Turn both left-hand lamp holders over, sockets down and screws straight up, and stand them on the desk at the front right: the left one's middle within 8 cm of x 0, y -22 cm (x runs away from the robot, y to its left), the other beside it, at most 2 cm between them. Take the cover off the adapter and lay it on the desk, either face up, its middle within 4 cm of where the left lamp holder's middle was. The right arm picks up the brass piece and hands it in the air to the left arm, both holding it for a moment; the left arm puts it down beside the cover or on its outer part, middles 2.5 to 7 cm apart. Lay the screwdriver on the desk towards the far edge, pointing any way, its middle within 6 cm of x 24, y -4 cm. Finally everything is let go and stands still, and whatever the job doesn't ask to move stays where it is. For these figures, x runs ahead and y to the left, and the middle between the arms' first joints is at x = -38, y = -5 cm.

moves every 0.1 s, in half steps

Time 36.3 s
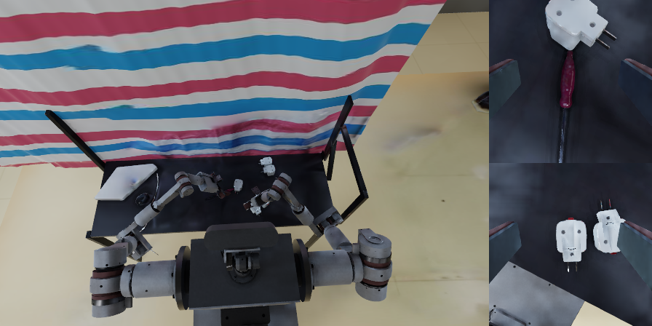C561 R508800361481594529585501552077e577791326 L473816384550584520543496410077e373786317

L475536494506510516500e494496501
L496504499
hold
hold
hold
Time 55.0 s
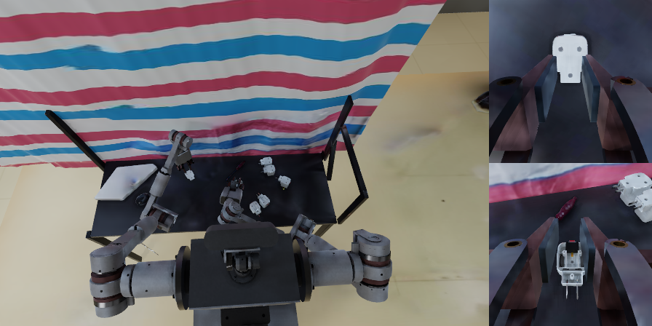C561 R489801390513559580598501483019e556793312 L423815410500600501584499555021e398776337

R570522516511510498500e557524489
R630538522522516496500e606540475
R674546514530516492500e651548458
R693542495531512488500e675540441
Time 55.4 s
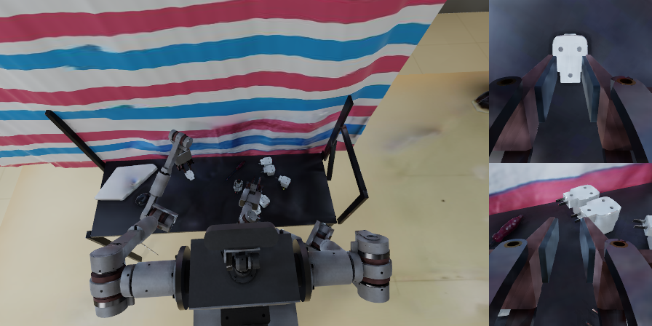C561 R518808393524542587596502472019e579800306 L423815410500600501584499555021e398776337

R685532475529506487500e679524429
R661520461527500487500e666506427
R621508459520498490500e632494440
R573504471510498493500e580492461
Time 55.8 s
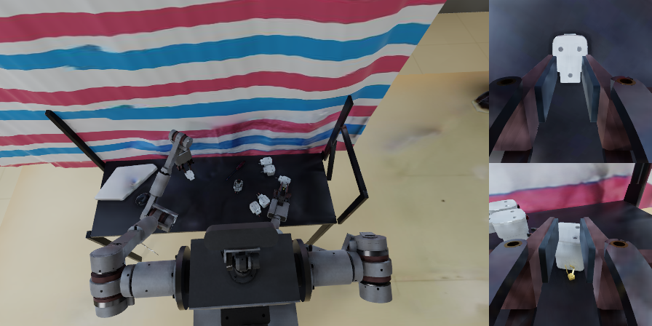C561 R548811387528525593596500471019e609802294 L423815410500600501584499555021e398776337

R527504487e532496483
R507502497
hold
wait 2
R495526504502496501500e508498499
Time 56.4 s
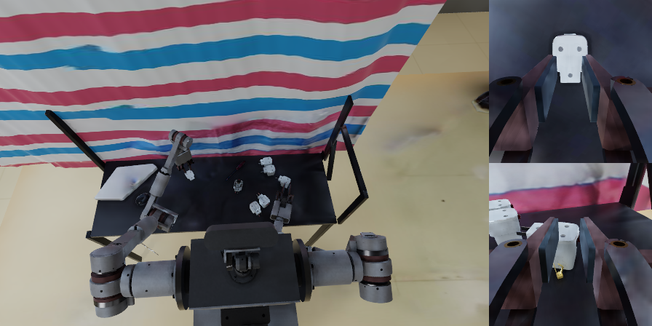C561 R551811386528523593596499472019e612801292 L423815410500600501584499555021e398776337

R486576510502486501500e525494496
R490586507498486499500e528494495
R502544501497494498500e512496497
R501508498
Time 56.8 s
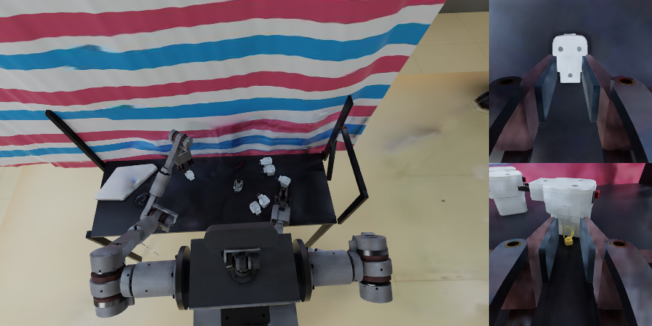C561 R548824387520524595598500480019e616800291 L423815410500600501584499555021e398776337

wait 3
R500502503e496502502
R501504508502504501500e489502505
R500504510e487502505
R497500505e493502503
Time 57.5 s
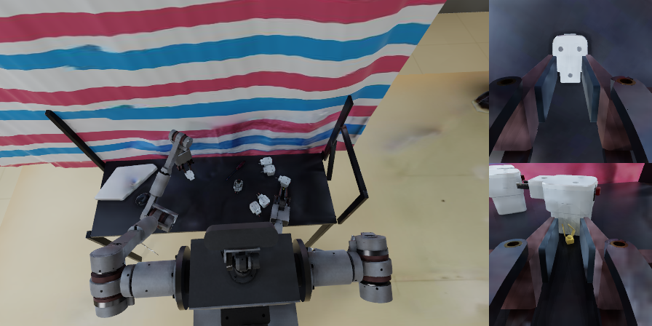C561 R548825387521524595598500479019e616801291 L423815410500600501584499555021e398776337

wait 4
R500502500e500500500
R498504499e500500500
R498504499e500500500
Re500500500
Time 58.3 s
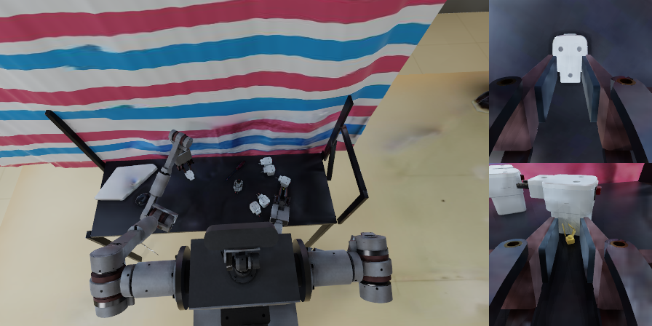C561 R548825387521523595598500478019e615801291 L423815410500600501584499555021e398776337

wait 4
R500502500
hold
R500502500e491508457
R500504500e486510443
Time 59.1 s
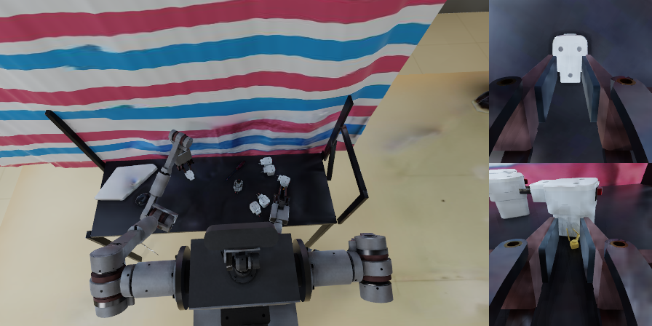C561 R547825388521523595598501479019e614802288 L423815410500600501584499555021e398776337

R502508494498500499494
R500500500501500498494
R500500503500500500490
R500500503500500500492
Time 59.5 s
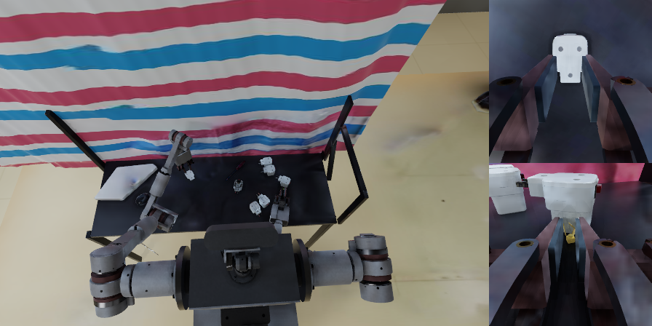C561 R548826388521523595598501478009e613802285 L423815410500600501584499555021e398776337

R502498501501500498494
R500498500500500500495
R500500500500500500495
R500500500500500500495
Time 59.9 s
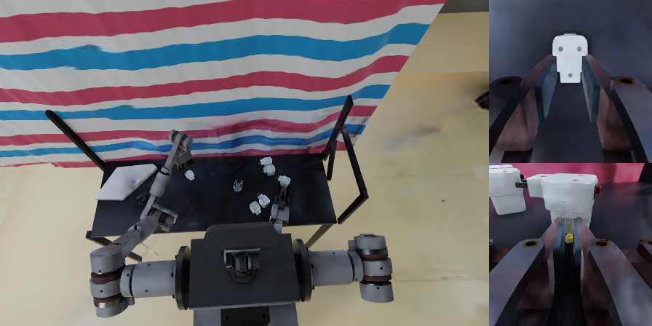C561 R548825388521523595598500478007e613802284 L423815410500600501584499555021e398776337

R497490493500500500504
R495478487
R498440489e488504455
R499402494e483506451
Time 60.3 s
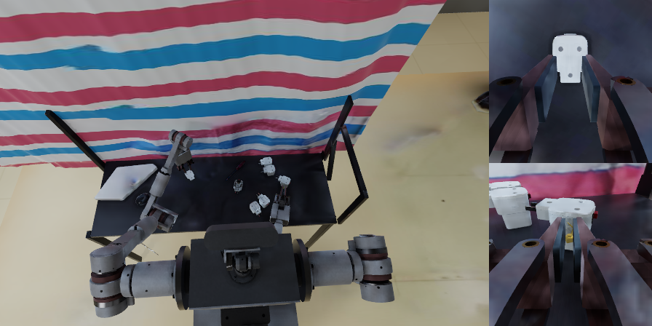C561 R547819386521522595598499479007e612803280 L423815410500600501584499555021e398776337

R502442494
R501488498
hold
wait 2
R481498509502496501500e492502504
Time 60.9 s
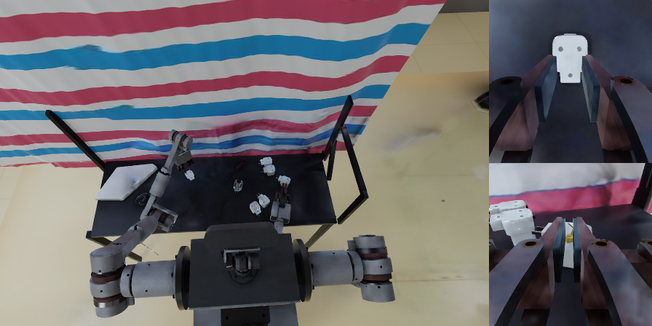C561 R547811386520522595598500479007e609803278 L423815410500600501584499555021e398776337

R430492529506486502500e467506511
R367484548510474503500e436510523
R314474556513464502500e413512531
R280462554516458502500e396508536
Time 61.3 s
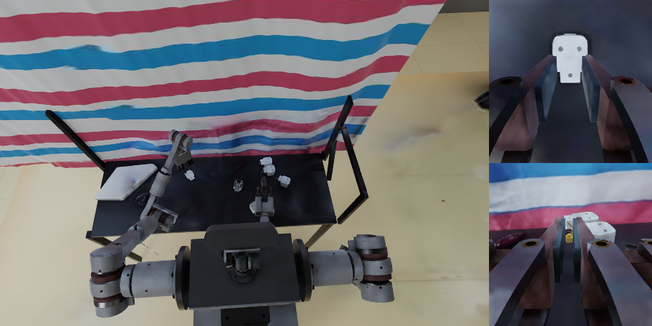C561 R514807396498514599600503502007e596805282 L423815410500600501584499555021e398776337

R264454540519456501500e388502536
R265450519517454500500e392494534
R292452501514458500500e407490527
R338460492512468501500e424488520
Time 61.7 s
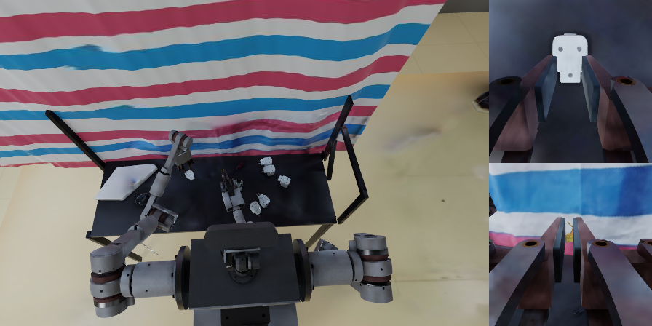C561 R467797399466502594594501534007e576804289 L423815410500600501584499555021e398776337

R403474492507482500500e452492512
R465488497502494501500e481496506
R493498500
hold
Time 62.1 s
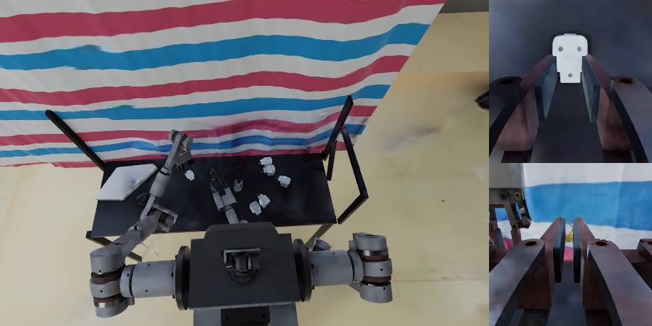C561 R458794398460500592592501540007e570803290 L423815410500600501584499555021e399774338

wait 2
L546472501500506497500e516482519
L636408496498520496500e549440555
L685362485500530500500e573406577
L640388480502524504500e560420558
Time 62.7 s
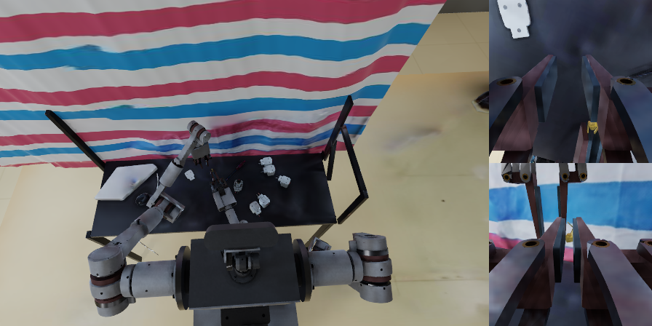C561 R458794398460500592592501540007e570803290 L451796407501600500591499542021e407764347

L556450491502510504500e525464523
L507490500
hold
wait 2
L500506490e499508494
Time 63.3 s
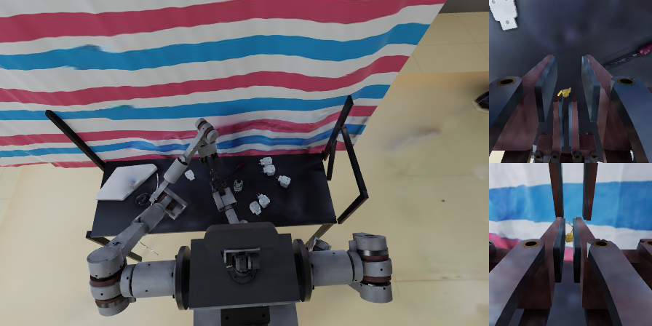C561 R458794398460500592592501540007e570803290 L455793406500600500592500540021e411760349

L501514474e499522484
L502516470e499524484
L502510484e499512492
L500504497
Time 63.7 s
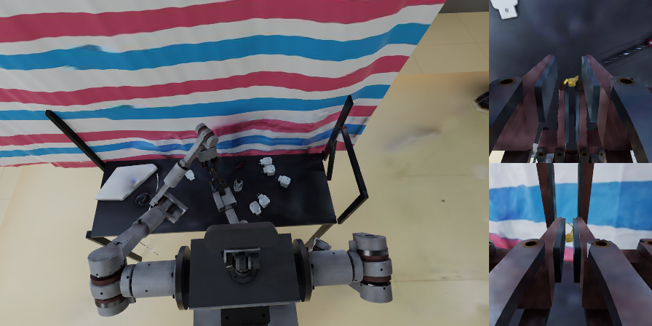C561 R458794398460500592592501540007e570803290 L455795402500600500592500540021e410764347

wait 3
L503498500e503498502
L508498499e507498500
L510498497e507498500
L504500498e504498501
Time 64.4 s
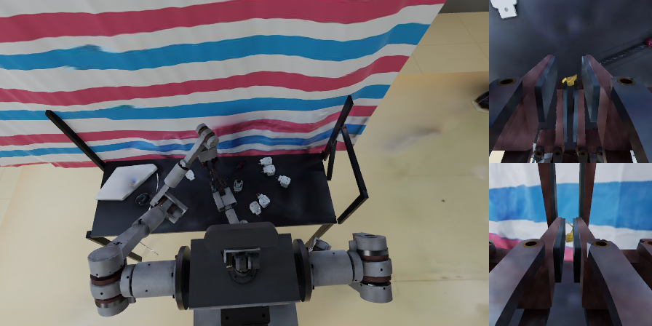C561 R458794398460500592592501540007e570803290 L456795402500600500592500540021e410764347

hold
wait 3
L500500500500500500495
L500500500500500500495
L500500500500500500490
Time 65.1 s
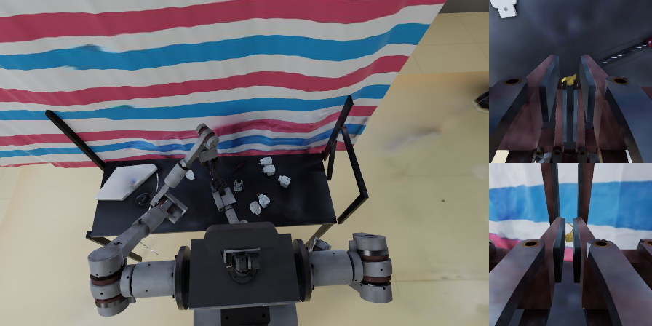C561 R458794398460500592592501540007e570803290 L456795402500600500592500540016e411764347

L500500500500500500491
L500500500500502500493
L500500500500500500494
L500500500500500500495
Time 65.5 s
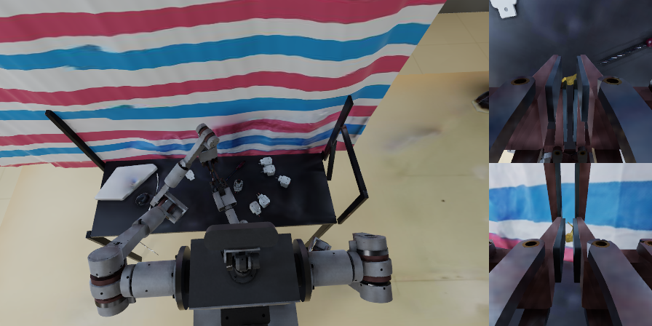C561 R458794398460500592592501540007e570803290 L456795402500600500592500540013e411764347

L500500500500500500495
L500500500499500502505
hold
hold
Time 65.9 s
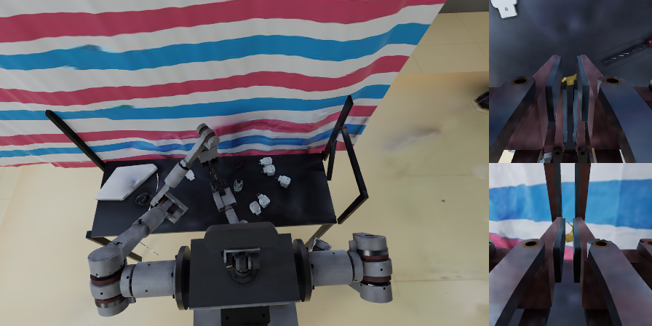C561 R458794398460500592592501540007e570803290 L456795402500600500592500540013e411764347

hold
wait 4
R500500500501500498518
R500500500500500500518
R500500500499500502514
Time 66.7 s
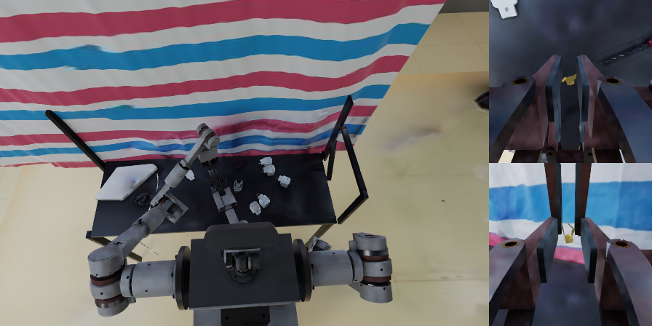C561 R458794398460500592592500540020e570803290 L456795402499600500592501540013e411763347

hold
hold
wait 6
L493504507501492498500e499508494
L472516522505470493500e501524481
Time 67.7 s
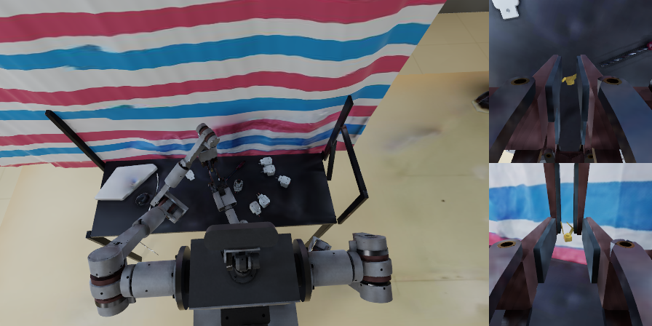C561 R458794398460500592592500540023e570803290 L454796403500600501589500545013e411765346

L442536532504442491500e504544464
L409560531503422490500e506556450
L378578519499410492500e507562439
L358592499495406497500e509560435
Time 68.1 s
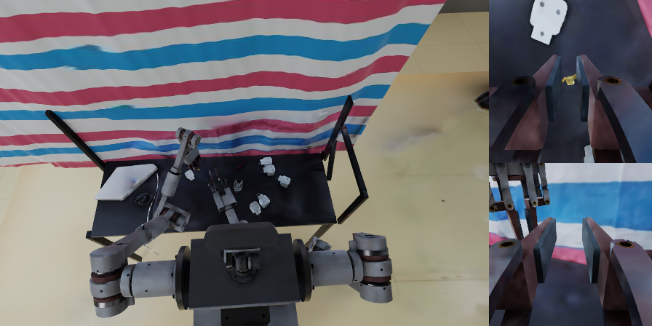C561 R458794398460500592592500540023e570803290 L432809408503600504546495589013e412776336

L361594474493414503500e510552438
L383582461492432504500e510540448
L429552469493462503500e507522470
L476520485496486499500e503508490
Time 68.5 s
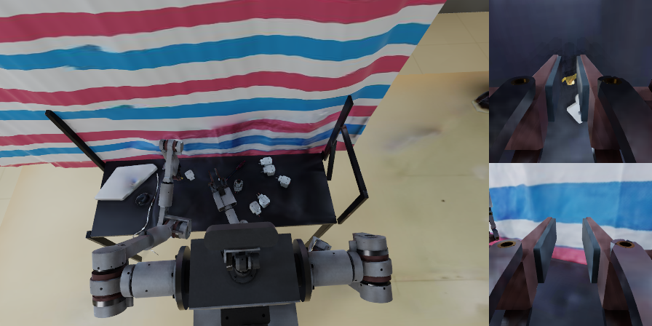C561 R458794398460500592592500540023e570803290 L411823402500600500506500600013e414784326

L497504498
hold
hold
hold
L500512500500500500490
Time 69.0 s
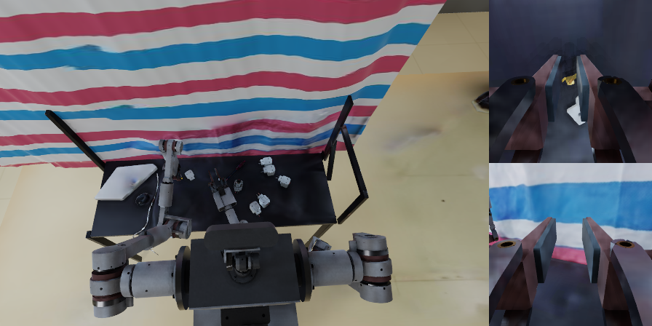C561 R458794398460500592592500540023e570803290 L411823402500600501505499600013e414784326

L500524500
L500516497
L500504497499500502514e474504499
L500500500500500500514e474502501
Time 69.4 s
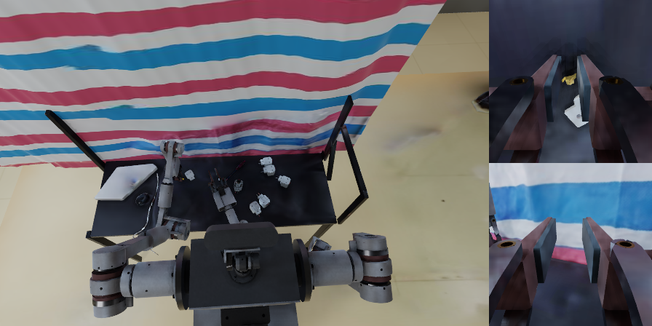C561 R458794398460500592592500540023e570803290 L412826402501600501505499600018e412785325

L494500501502502501511
hold
hold
hold
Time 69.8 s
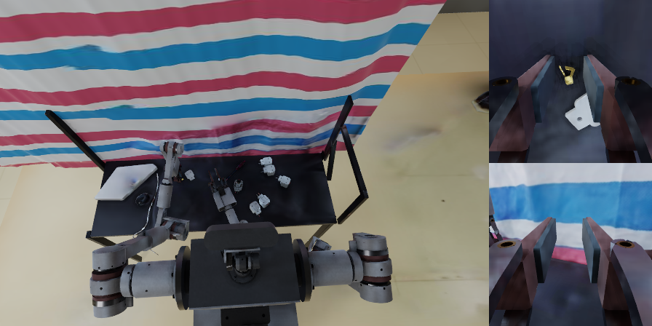C561 R458794398460500592592500540023e570803290 L411826402500600501505499600024e411785325

hold
L500460500
L500420500
L502402504500500500535
L500398503500500500535e482462546
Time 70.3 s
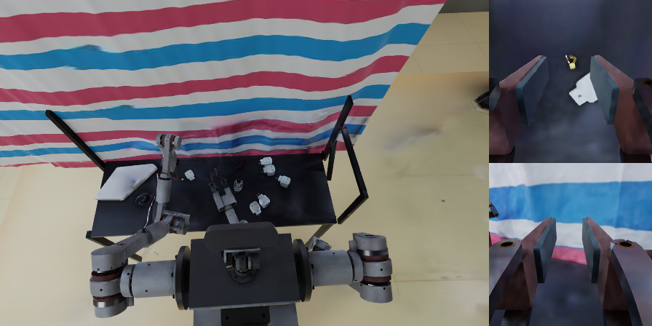C561 R458794398460500592592500540023e570803290 L412810402500600500505500600045e411780331

L499442504503500500523e479480526
L495486507502500501505
hold
hold
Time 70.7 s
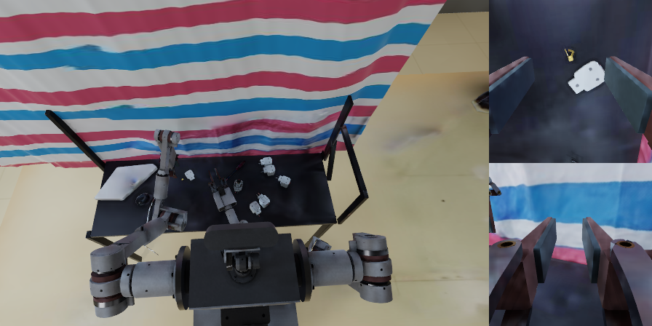C561 R458794398460500592592500540023e570803290 L411805402500600500505500600059e410778334

hold
hold
hold
hold
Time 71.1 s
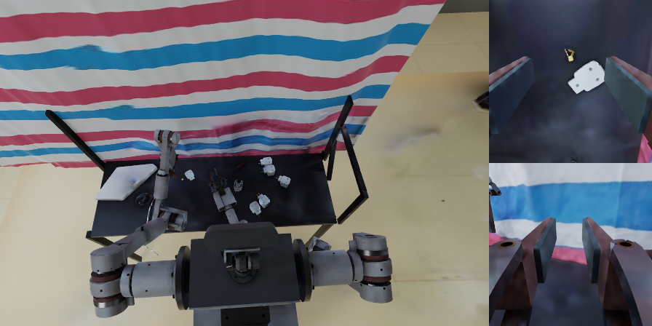C561 R458794398460500592592500540023e570803290 L411805402500600500505500600059e410778334

hold
hold
hold
hold
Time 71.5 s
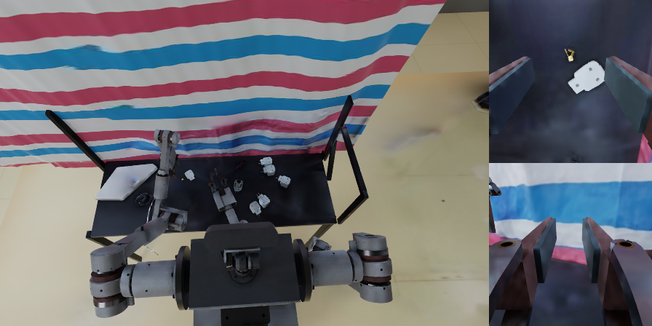C561 R458794398460500592592500540023e570803290 L411805402500600500505500600059e410778334

hold
hold
hold
hold
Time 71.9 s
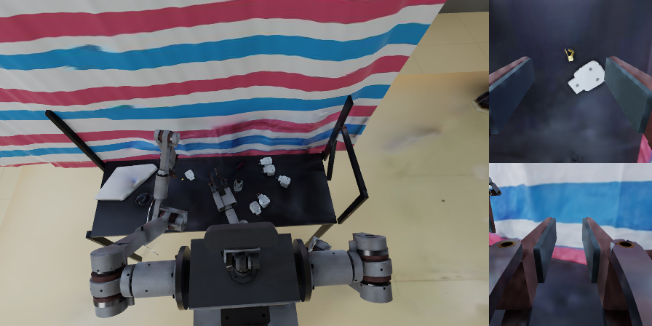C561 R458794398460500592592500540023e570803290 L411805402500600500505500600059e410778334

done
